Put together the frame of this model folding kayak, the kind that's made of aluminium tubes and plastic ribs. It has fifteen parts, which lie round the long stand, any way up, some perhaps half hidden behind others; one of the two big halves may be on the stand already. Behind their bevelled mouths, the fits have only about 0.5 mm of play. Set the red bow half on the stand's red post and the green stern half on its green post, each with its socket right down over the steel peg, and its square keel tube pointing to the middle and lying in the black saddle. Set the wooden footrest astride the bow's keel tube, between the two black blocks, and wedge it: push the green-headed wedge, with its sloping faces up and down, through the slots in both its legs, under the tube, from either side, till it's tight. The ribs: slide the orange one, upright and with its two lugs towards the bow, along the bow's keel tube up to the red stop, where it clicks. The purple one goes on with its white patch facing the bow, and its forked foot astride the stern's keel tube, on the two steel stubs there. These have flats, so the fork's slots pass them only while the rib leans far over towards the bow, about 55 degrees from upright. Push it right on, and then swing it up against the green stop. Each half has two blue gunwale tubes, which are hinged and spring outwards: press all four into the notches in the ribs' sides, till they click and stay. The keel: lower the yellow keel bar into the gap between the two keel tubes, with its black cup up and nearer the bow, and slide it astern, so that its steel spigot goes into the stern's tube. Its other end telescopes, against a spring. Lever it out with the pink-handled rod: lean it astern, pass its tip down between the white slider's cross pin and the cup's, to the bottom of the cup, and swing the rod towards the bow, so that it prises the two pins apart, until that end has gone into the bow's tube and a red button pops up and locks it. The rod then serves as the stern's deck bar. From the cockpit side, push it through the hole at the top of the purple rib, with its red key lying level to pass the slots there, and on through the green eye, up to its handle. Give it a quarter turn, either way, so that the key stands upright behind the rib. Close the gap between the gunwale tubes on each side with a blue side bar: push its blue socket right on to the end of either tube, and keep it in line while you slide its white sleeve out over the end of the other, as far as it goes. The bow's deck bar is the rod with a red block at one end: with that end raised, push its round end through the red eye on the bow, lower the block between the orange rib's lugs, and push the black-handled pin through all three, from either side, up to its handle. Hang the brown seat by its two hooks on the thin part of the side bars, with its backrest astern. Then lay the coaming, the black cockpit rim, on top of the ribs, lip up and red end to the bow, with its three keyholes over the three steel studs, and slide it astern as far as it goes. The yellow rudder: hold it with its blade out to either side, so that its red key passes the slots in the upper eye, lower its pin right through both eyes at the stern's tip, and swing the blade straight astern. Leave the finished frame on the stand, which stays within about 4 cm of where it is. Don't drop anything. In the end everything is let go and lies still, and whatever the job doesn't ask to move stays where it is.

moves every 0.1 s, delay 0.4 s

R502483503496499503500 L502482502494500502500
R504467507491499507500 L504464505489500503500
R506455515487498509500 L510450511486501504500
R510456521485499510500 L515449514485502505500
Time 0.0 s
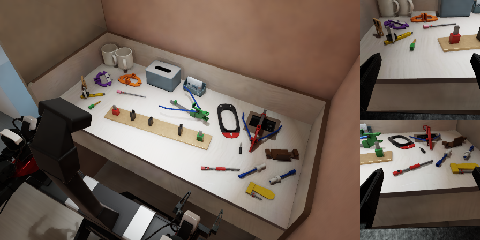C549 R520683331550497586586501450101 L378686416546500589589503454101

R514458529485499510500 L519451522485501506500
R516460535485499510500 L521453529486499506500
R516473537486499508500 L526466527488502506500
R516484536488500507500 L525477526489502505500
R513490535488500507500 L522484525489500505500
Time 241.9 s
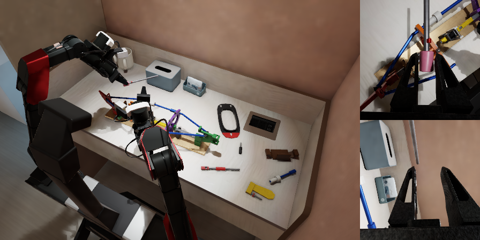C549 R461662435490495599514401496026 L445663445558579519548485414016

R491502509501498498500 L500497500
R492502507 L500497500
R494502506 L500497500
R497502507 L500497500
R499502508500500499500 L500498500
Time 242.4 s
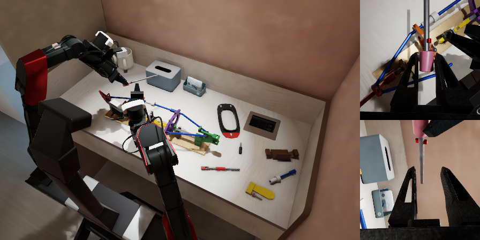C549 R455662440485492599511401493026 L445663444558579519549485414016

R501501508
R501502505
R502502503
R502502502
R502501501
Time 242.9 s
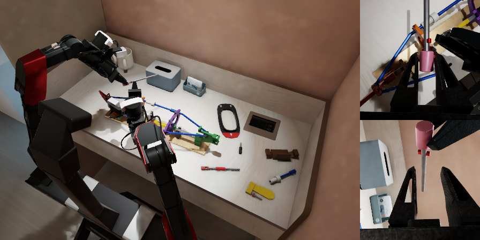C549 R453662443484491598510401493026 L445662444558579519549485414016

R502501501
R502501501
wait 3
R500500507
R499500513501500500500
R499501514
R499503512
R499502509
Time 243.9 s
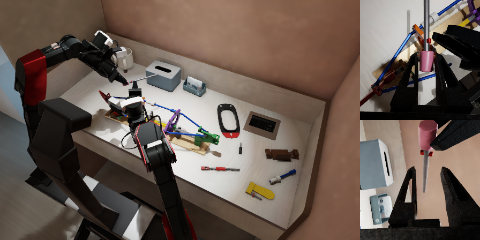C549 R453662444484491598510401493026 L445662444558579519549485414016

R499500508
R499499508
R499500506
R500500505
R499500505
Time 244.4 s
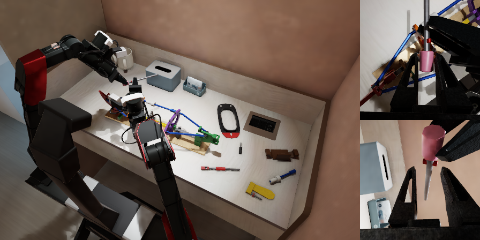C549 R452662449485490598510401492026 L445662444558579519549485414016

R500500503
hold
hold
hold
hold
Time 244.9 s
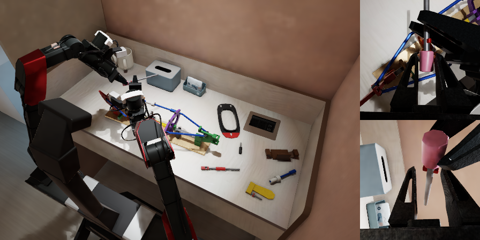C549 R452662452485490598510401492026 L445662444558579519549485414016

R500500500501500500473
R500500500501500500473
R500500500500500500487
R500499500500500500494
R500499500500500500494
R500499500500500500494
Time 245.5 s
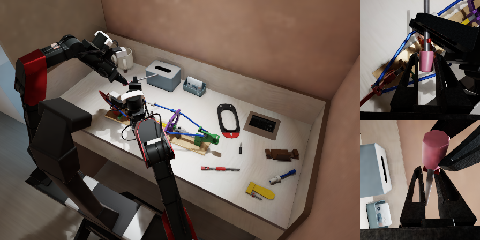C549 R452662452485490598510401492006 L445662444558579520549485414016

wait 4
L500500501499500500514
L500500501499500500513
L501500500500500500510
hold
hold
hold
L494493500
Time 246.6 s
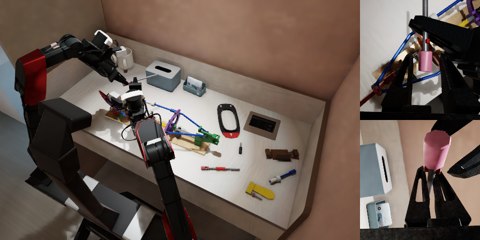C549 R452662452485491598509401492006 L445662444559579519548485414028

L488485499
L486479498498500498500
L488477496497500497500
L491479494494499495500
L494483493490498493500
R504499496500501507494 L496488494486497492500
R507498493499502514494 L498490495485498491500
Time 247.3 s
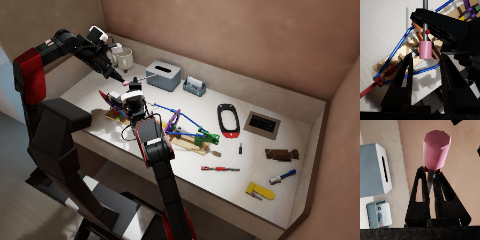C549 R452662452485491598509401492006 L441656443559579517549481415028

R510499491498502517494 L501495499485498492500
R510498489498502518494 L503499503484497492500
R511497489498503518494 L506504508484497493500
R511497489498503518494 L507507513484498494500
R510497489498502518494 L509512517483498494500
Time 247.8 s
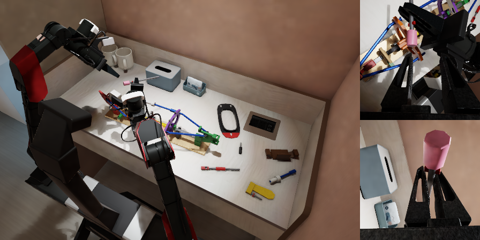C549 R454663450487490599526404494006 L440649439570571500546455424028

R510498489498502518494 L510514521483497495500
R511498490497503518494 L510519524483497496500
R511498490497503518494 L510524526482498496500
R511498490498502518494 L509527528483498496500
R511499490498502517494 L508527529483497496500
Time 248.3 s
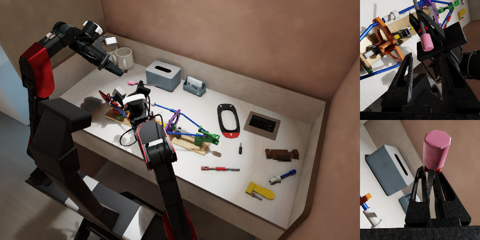C549 R459663446494493600556417497006 L444653444579559484541429443028

R508499493498502510494 L505518520489498497500
R507498492498502511494 L503517517491498498500
R509499491498502517494 L504517518489498496500
R511499490497502518494 L503516517490498497500
R512498489497503518494 L501516514493498499500
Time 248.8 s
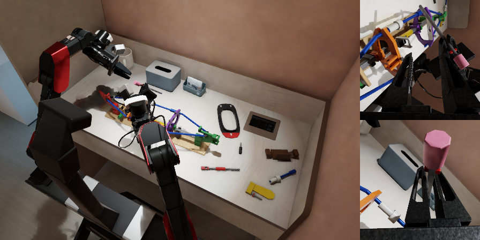C549 R464662442499496600577436498006 L448663455583548472538414466028

R511497489498503518494 L501506506
R511497489498502518494
R511499489497502518494
R511499489497502518494
R510498489497502518494
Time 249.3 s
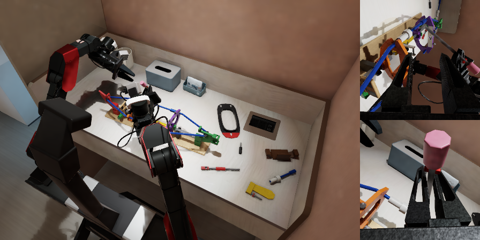C549 R468662438503502600594466498006 L449671462586540468535408480028

R511498489497502518494
R511497489498502518494
R511497489498503518494
R511499490497503518494
R511499490497502518494
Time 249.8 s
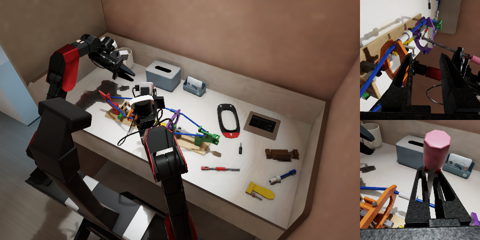C549 R474662434505509599600499495006 L449671462586539468535408480028

R511500490498502517494
R510501490498502516494
R506501493498501509494
R504504495499500504494
R502506497500500504494
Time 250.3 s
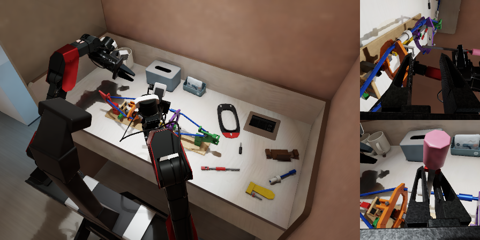C549 R479662430505515599594532491006 L449670462586539468534408480028

R503509497499501505494
R501508499500500503494
R500509499
R500509500
R500507500
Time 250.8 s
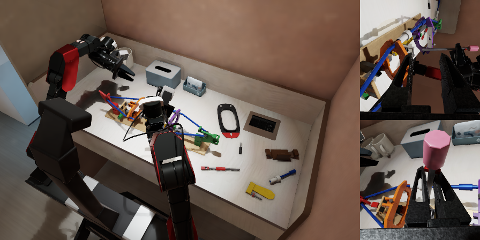C549 R481664428504518598590543489006 L449670462586539468534408480028

R500504500
R500502500
hold
hold
hold
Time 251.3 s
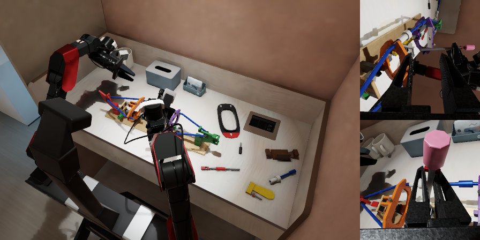C549 R481666427503517598589544489006 L449670462586539468534408480028

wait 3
R500503500499500500494
R500506500
R500508500498500501494
R500509500
R499506500
R497505500
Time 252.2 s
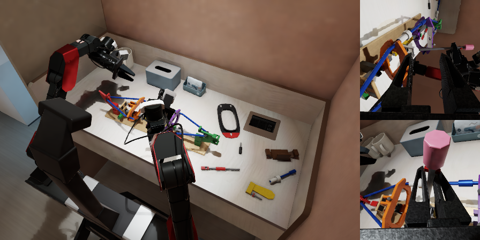C549 R481667427503518598589544489006 L449670462586539468534408480028

R496504501500500499494
R496504501
R496504501
R496504500
R495504501499500498494
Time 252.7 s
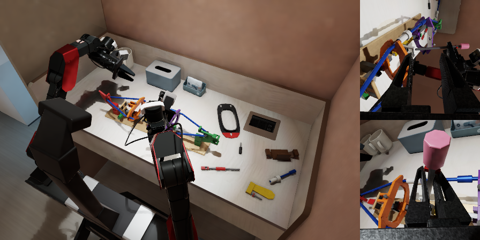C549 R481670428503519598589544488006 L449670462586539468534408480028

R494506501
R495505501
R495506501
R495505501
R495505501
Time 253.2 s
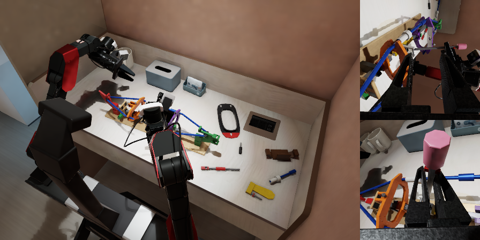C549 R480672428504520598590543488006 L449670462586539468534408480028

R495505501500499499494
R494506501499500498494
R495506501
R494505502499499497494
R493505503498499496494
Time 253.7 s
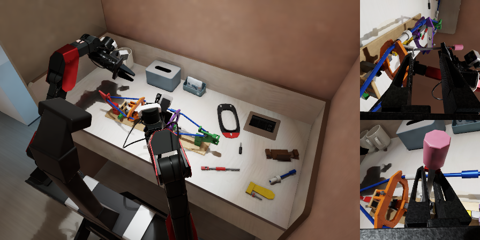C549 R478674429503520598590542488006 L449670462586539468534408480028

R494504502498500496494
R495503502498500497494
R495503502499500497494
R495503501499500497494
R495504501498500497494
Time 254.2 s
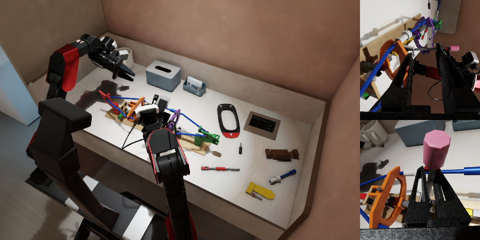C549 R477676430504521598592538488006 L449670462586539468534408480028

R495503501498500497494
R496503501498500497494
R496503501
R497503500
R498503500
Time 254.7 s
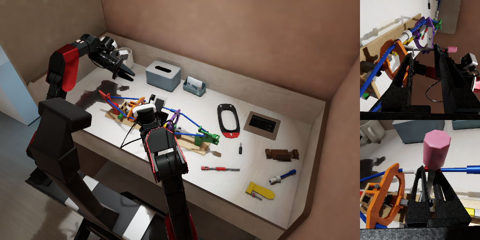C549 R475678430506523597593533487006 L449670462586539468534408480028

R498503499
R498504499
R498503500
R498502500
hold
hold
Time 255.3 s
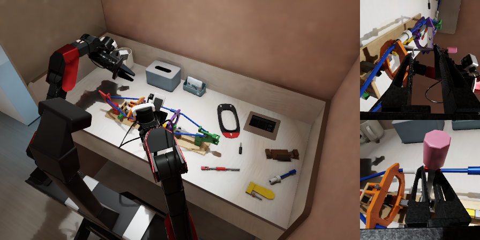C549 R475678431506524597594532486006 L449670462586539468534408480028

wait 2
R498499501499500497494
R496498502497500494494
R495498502497500493494
R495497502497499493494
R492497503495499490494
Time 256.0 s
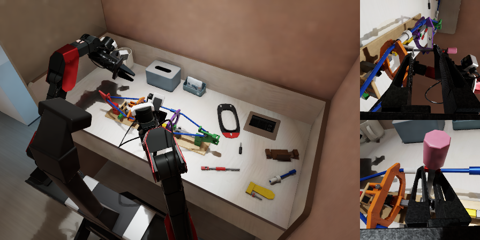C549 R474677431506524597594531486006 L449670462586539468534408480028

R490497504494500487494
R488499505493500486494
R488499506494500487494
R488500506494500487494
R488501506494499486494
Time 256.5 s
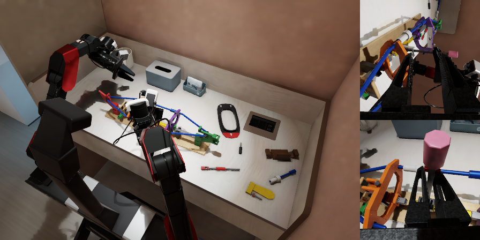C549 R471677432511530595598512485006 L449670462586539468534408480028

R488503506493499486494
R489503506493500487494
R489504506493500486494
R489504506494500486494
R489505506494500486494
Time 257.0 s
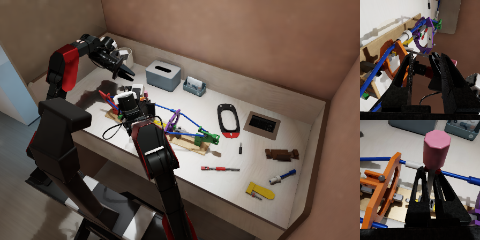C549 R466677434518536591598488485006 L449670462586539468534408480028

R489507506493500486494
R491508506493500487494
R492508505495500489494
R494506504496500491494
R494506503496500492494
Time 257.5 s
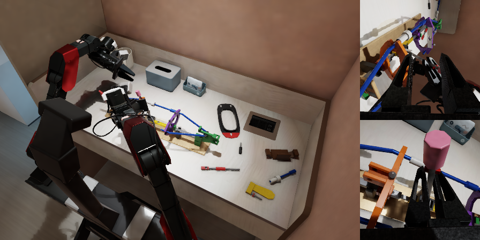C549 R460679437529541586591460488006 L449670462586539468534408480028

R495507503496500492494
R495507503496500491494
R496506503496500494494
R498505502498500497494
R500503501
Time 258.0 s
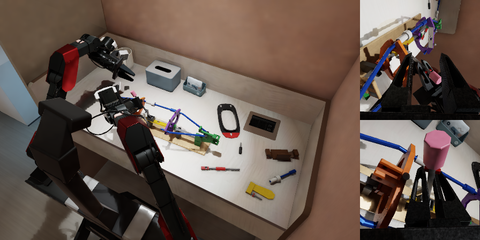C549 R457681438536542583583445491006 L449670462586539468534408480028

R500503500
R500503500
R500503500
R500503500
R500502500
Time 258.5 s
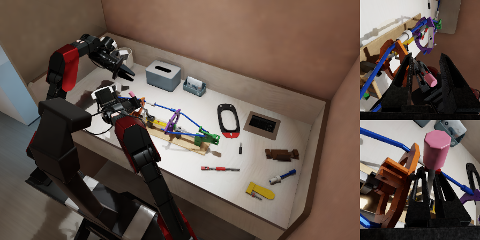C549 R456682439539541582580441492006 L449670462586539468534408480028

R500502500
R500502500
R500502500
hold
hold
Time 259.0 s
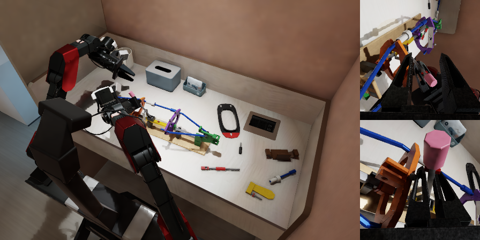C549 R456682439539541582580440492006 L449670462586539468534408480028

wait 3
R503499500501500504494
R506496499503500508494
R506493498505500511494
R506492498505500511494
R509490496506501513494
R511489495508501516494
R505487497506500510494
R498486499502500503494
R494481502
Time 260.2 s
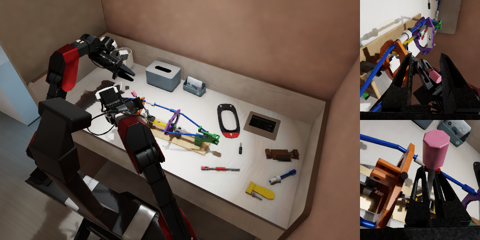C549 R459680438532542585588454490006 L449670462586539468534408480028

R492475504503501501494
R491470505504501502494
R490468504505501502494
R491467505505501502494
R492468505504501502494
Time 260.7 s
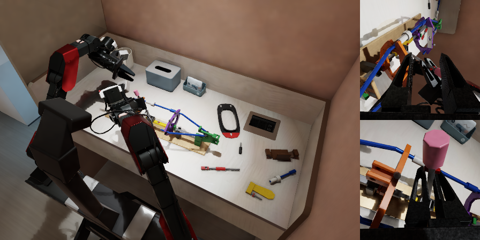C549 R459678438529545585591459490006 L449670462586539468534408480028

R495475503505501502494
R498483502505501502494
R501487500504502501494
R501487500504502501494
R500487500504501501494
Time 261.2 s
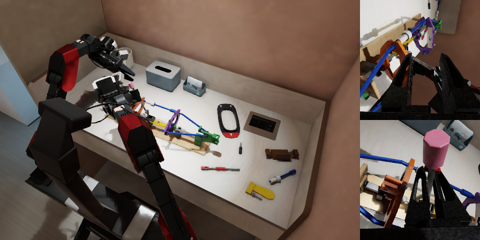C549 R455669439528544585592461490006 L449670462586539468534408480028

R500486500504501502494
R500488499503501501494
R500492499
R501496499
R501498500
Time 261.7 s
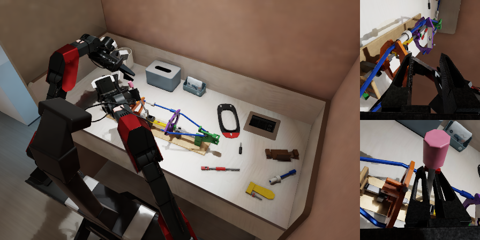C549 R455670439529544585591460489006 L449670462586539468534408480028

R501498500
hold
hold
hold
hold
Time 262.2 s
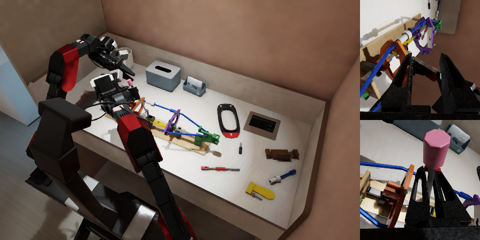C549 R455667439529542586591461488006 L449670462586539468534408480028

R499499500501496496494 L491493490499499500508
R497497500502493492494 L482487479498498501508
R498497498502494493494 L482485480499497500505
R497495498503493493494 L482484480499497500500
R495495498503492491494 L480486477498497500500
R495496497502492492494 L479486476498497501500
R495496498502492492494 L479483475499497500500
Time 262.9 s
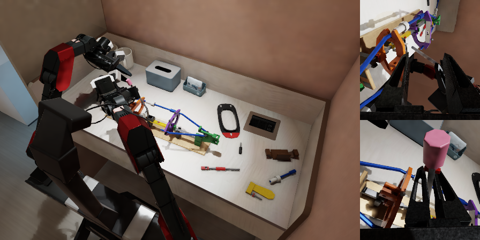C549 R454667440527538589588454492006 L445666456587539469535408482036

R496496499503492491494 L478484475498497500500
R496496499503492491494 L478485475497497501500
R496497498503492491494 L481486476498497501500
R497496499503492491494 L485488478499497500500
R498496499503493492494 L488490481499497500500
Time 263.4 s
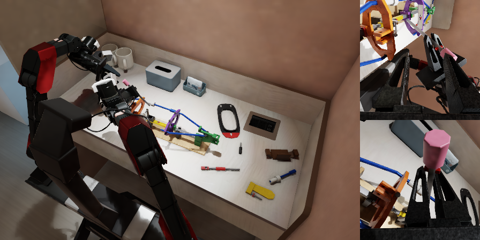C549 R452665440521529593579439502006 L435659445588539472536408486036

R499497499502496496494 L492494489
R499497499502494494494 L498497491
R497496500503491490494 L501499490
R499497500503493492494 L501499490
R498497500503493491494 L503500493
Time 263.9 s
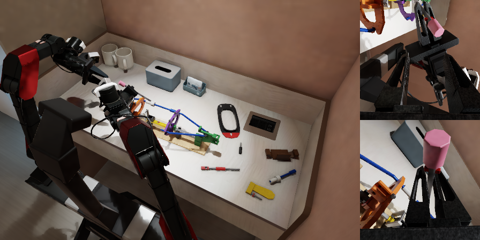C549 R450664439513523596569428508006 L429654436589538475537408490036

R496496499503490488494 L505503496
R496495499504489486494 L504503498
R497495499504489486494 L502501498
R497495499504489488494
R498496499503490489494
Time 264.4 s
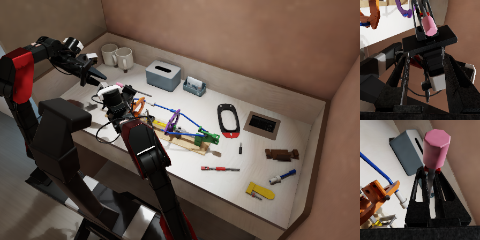C549 R448663439501517599551415514006 L429654432589538476537407491036

R500496500502494492494
R500497500502496495494
R499497500502498498494
hold
hold
